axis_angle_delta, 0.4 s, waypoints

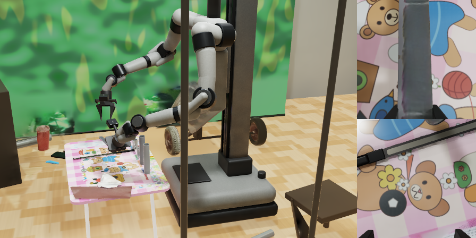R 516 -182 165, 9 42 -90, 98 -19 1, 42. L 504 59 99, 20 -68 -71, -96 -28 0, 18. Base. Camera 623 1759 857, -22 -91 -34, -97 24 0

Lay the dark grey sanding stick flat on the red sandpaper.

right position: 0.3 -3.4 1.4; rotation: 0.30 -0.06 -0.95 14.8; gripper: 4.4
left position: 0.4 5.7 -0.9; rotation: 0.03 0.01 1.00 15.5; gripper: 0.0
base: 0.0 0.0 0.0
